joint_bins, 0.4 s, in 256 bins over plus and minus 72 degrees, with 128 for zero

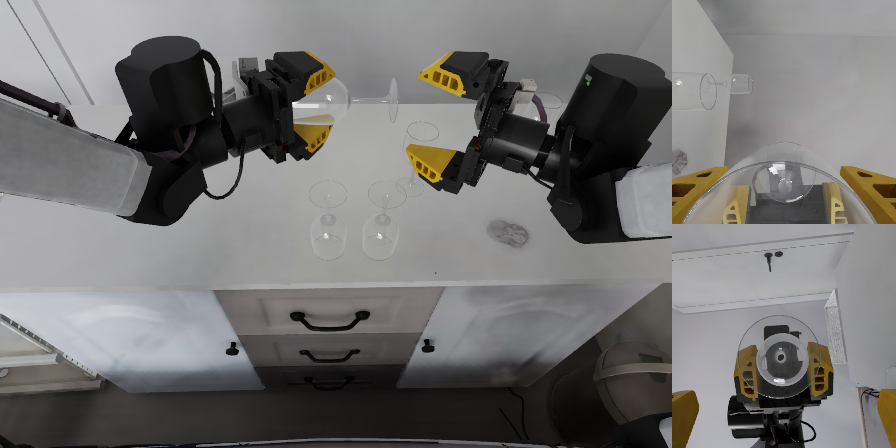R joints 5 89 33 51 -52 89, 366 -117 243, 54 84 -4, -8 0 -100, 93. L joints -25 101 47 51 30 -90, 399 1 246, 57 -82 -5, 4 -3 100, 56. Camera -13 -2 505, 63 -2 -77, -2 -100 1

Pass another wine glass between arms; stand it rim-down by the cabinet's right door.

128 128 128 129 128 128 255 128 128 128 128 128 128 135
